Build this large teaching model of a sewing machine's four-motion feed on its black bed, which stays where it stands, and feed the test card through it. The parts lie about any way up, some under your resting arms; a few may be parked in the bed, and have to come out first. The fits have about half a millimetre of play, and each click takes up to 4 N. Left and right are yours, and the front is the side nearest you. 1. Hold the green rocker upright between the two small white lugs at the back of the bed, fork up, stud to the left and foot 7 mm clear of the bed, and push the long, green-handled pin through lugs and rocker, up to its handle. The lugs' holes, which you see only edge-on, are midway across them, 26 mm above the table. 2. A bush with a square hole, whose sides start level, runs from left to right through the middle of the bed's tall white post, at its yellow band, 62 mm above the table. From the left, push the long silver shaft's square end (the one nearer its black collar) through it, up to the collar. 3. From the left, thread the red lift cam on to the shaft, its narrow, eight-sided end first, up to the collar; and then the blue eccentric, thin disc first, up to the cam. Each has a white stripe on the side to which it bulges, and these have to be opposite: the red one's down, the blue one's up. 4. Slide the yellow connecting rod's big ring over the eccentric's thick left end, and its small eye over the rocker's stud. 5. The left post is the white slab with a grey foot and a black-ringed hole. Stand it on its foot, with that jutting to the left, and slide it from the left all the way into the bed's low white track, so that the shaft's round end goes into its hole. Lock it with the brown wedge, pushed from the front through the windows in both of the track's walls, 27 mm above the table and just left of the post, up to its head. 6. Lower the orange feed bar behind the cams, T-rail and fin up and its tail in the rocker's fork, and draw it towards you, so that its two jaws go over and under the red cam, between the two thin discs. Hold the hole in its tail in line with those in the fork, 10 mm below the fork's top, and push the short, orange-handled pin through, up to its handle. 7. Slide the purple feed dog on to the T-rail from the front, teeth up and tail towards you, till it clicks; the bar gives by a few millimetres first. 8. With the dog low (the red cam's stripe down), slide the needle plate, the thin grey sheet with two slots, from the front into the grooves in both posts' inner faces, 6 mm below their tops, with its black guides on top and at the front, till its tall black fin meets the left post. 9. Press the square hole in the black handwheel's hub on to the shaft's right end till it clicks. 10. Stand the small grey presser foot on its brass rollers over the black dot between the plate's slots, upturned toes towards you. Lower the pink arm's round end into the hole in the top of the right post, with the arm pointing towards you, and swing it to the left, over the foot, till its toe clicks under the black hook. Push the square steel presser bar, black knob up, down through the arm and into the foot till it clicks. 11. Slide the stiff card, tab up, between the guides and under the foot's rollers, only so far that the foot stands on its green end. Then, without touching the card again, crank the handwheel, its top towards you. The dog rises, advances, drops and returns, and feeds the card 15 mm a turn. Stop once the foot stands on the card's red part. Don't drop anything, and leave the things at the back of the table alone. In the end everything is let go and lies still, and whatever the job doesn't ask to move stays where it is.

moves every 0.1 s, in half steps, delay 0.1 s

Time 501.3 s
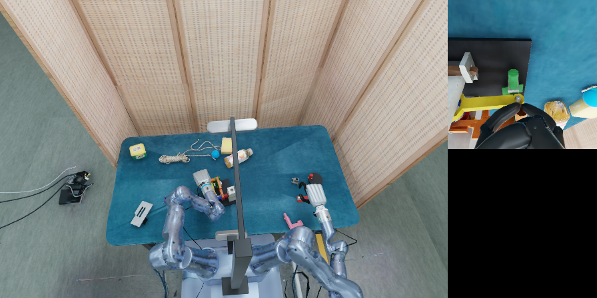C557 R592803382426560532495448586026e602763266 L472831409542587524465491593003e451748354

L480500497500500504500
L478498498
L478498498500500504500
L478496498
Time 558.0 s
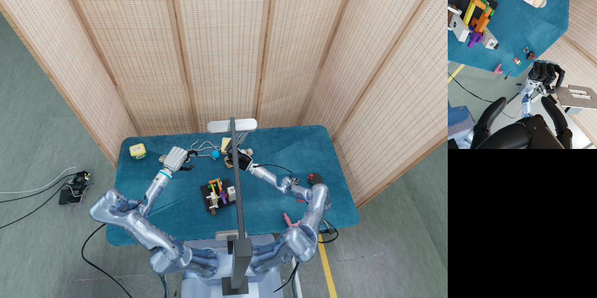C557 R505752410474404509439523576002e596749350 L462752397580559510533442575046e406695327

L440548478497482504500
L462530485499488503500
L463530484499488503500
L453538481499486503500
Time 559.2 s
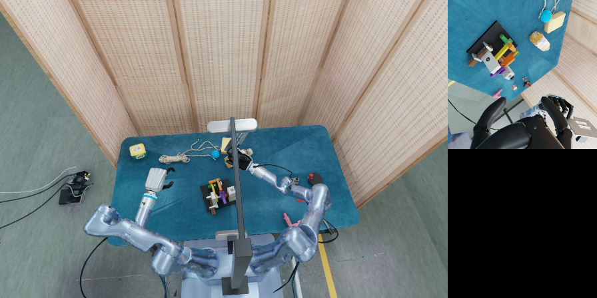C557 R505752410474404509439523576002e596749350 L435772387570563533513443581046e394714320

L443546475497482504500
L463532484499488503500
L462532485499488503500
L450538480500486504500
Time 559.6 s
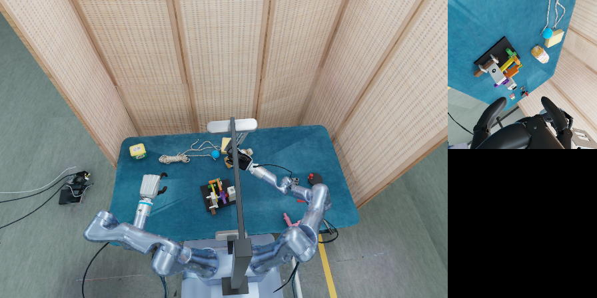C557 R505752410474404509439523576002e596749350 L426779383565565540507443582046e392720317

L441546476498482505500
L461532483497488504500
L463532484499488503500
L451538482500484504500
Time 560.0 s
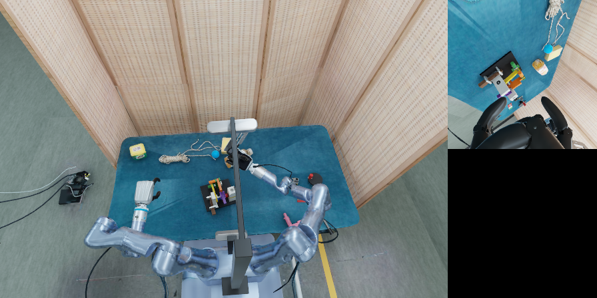C557 R505752410474404509439523576002e596749350 L417785380559566546500443582046e390727314

L444544478498482505500
L462530485499488503500
L469526485499492503500
L470524487499492503500
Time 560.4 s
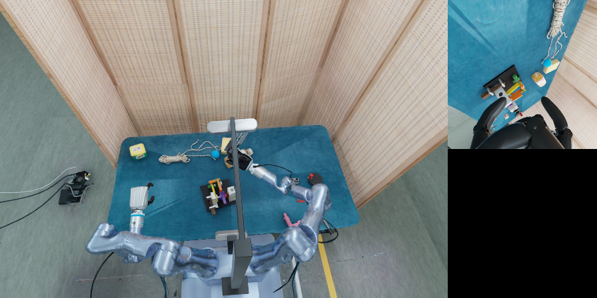C557 R505752410474404509439523576002e596749350 L408792376553567551494443582046e389733310

L470524487499490503500e496518472
L476518490500492500500e497516474
L483518491498494501500
L487514493
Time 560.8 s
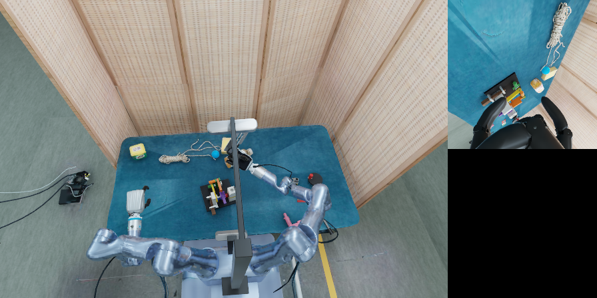C557 R505752410474404509439523576002e596749350 L403795374550568554490442581046e389736306

L487514493498496501500
L485514494
L488514495498496501500
L485512494499496503500
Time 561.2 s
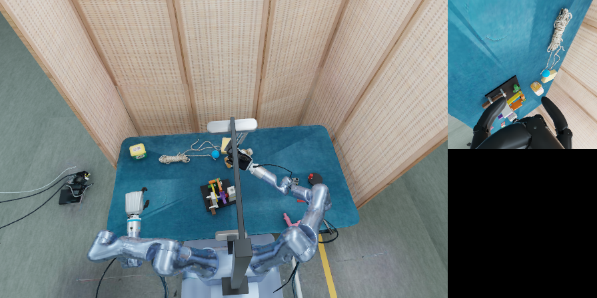C557 R505752410474404509439523576002e596749350 L401797373548568555488442581046e389738305

L491510496
L495506498
hold
hold
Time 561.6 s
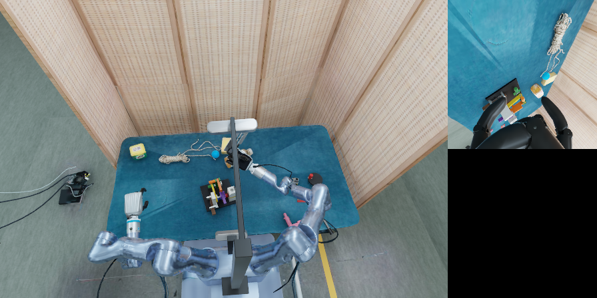C557 R505752410474404509439523576002e597748350 L399798373547569556488442581046e389739305

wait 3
R491518505491502489500
R480538509480504477500
R479550512476506472500
R480552513476506472500
R481556503475504471500
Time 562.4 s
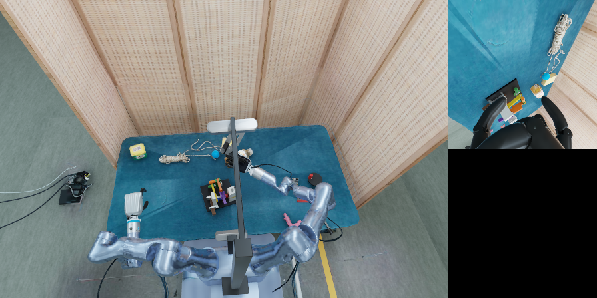C557 R500761412459412524447545572002e600744349 L399799373547569556488442581046e389739305

R484558495475502471500
R489564483477498474500
R494566476477496476500
R495548478485496481500
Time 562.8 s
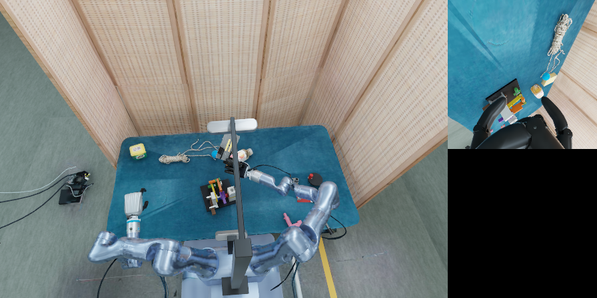C557 R498771409445425536456563564002e602741349 L399799373547569556488442581046e389739305

R495546475486496483500
R497554470482496480500
R499550473483496482500
R499544469484494484500
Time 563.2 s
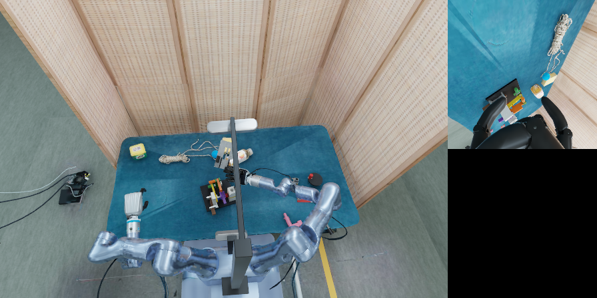C557 R496782404434438541464575555002e603741348 L399799373547569556488442581046e389739305

R499548457485492481500
R502546458486492483500
R505544456488492482500
R506546449486490483500
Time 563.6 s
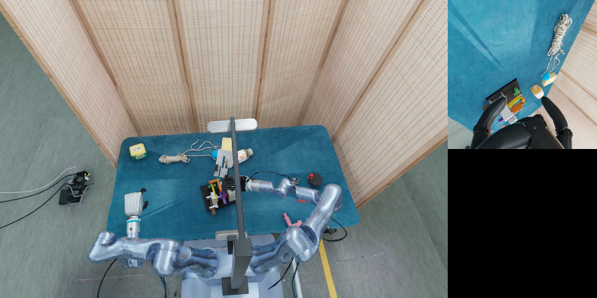C557 R496791396425450544470584545002e604741347 L399799373547569556488442581046e389739305

R506546449486490483500
R509546449484490484500
R508546445486488483500
R511546446483490482500
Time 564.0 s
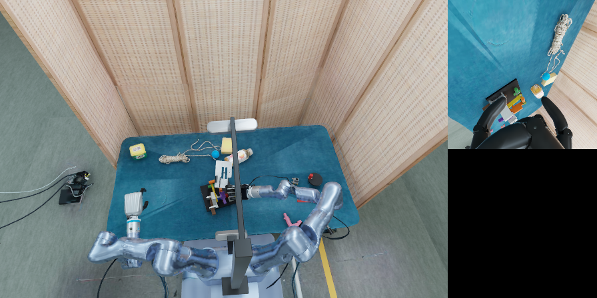C557 R497800386417464543478591534002e604738348 L399799373547569556488442581046e389739305

R512542443486488483500
R515540441485486485500
R516538438485486485500
R520536441485490485500
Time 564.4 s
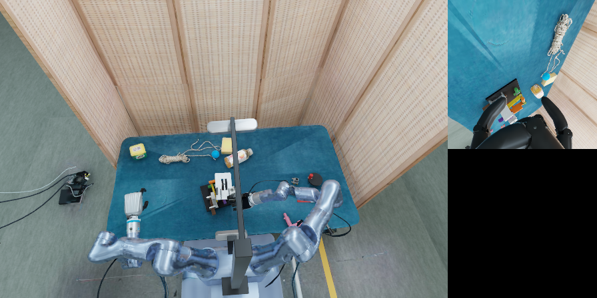C557 R500808374410478538486596522002e603736349 L399799373547569556488442581046e389739305

R521536438488486486500
R522536437485486485500
R519532444486490487500
R516526450490490490500
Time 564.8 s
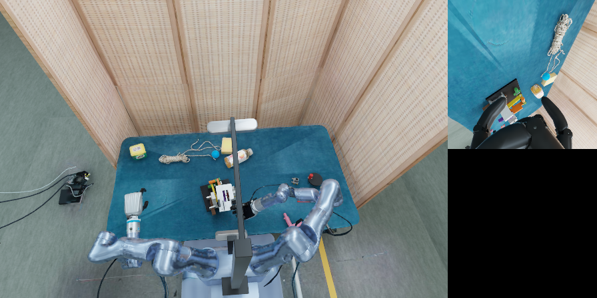C557 R504816361405492531495599511002e602735350 L399799373547569556488442581046e389739305

R512522459491490491500
R509518467492492493500
R509514475494496494500
R509512479495496496500
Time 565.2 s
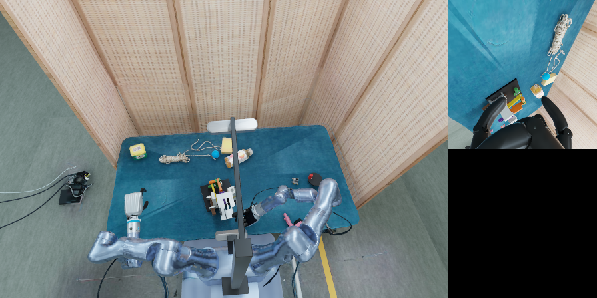C557 R506819355404497527499600506002e601736350 L399799373547569556488442581046e389739305

R506508483498494497500
R504510491496498497500
R503512489495496496500
R503514489494496494500
